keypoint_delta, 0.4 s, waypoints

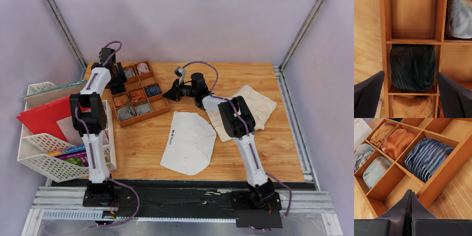R -69 892 666, -95 17 27, 32 46 83, 0. L -328 876 728, -21 81 55, 93 -1 37, 70. Camera 958, -1 86 51, 100 1 0

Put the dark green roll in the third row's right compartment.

R499510497503509504504509503 L499502503507498503498499502
